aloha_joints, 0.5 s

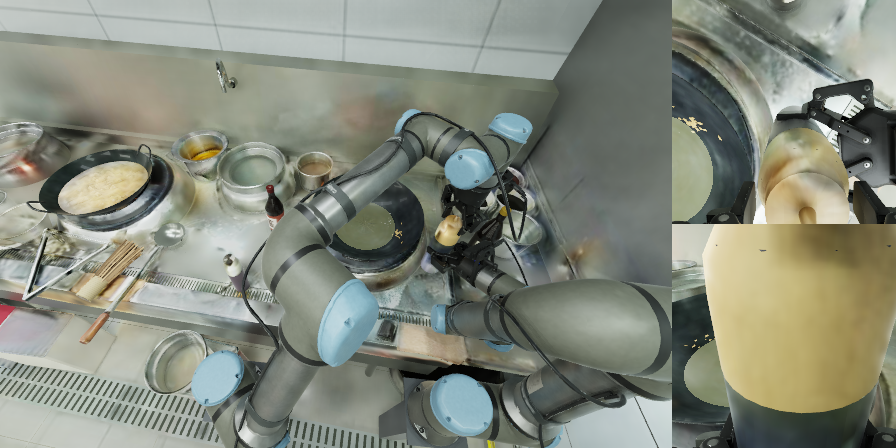R joints -93 -97 -153 44 123 -15, 432 -287 284, 79 51 -34, 54 -84 0, 66. L joints -133 -122 -47 -103 91 19, 422 -294 406, 0 0 -100, -88 -47 0, 67. Camera -109 11 1011, 63 4 -77, 9 -100 2
[-2.325, -2.123, -0.821, -1.794, 1.592, 0.326, 0.76, -1.617, -1.697, -2.670, 0.773, 2.150, -0.255, 0.76]

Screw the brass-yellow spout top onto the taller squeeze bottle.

[-2.325, -2.110, -0.839, -1.772, 1.592, 0.763, 0.16, -1.616, -1.697, -2.670, 0.773, 2.150, -0.255, 0.30]
